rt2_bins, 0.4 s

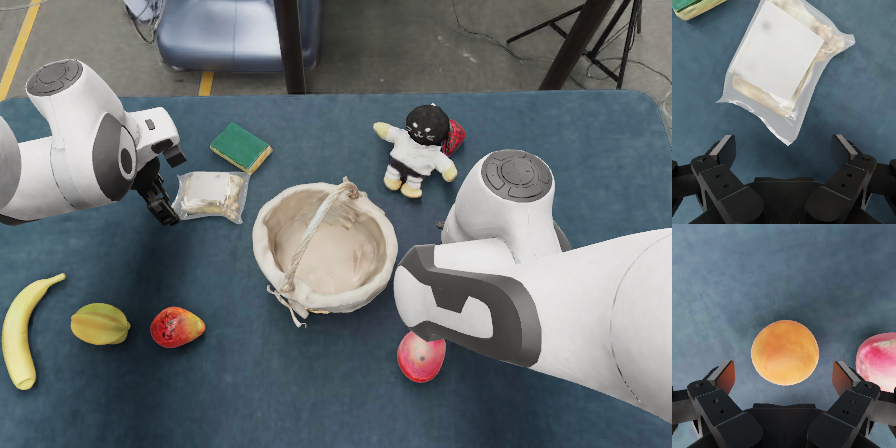R 368 -197 94, 1 0 -100, -95 30 -1, 85. L 520 293 61, -1 -8 -100, -87 -49 5, 85. Camera 118 -26 857, 41 2 -91, 1 -100 -1

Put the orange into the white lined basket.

0 128 128 113 128 128 128 0 128 128 128 128 128 128 0
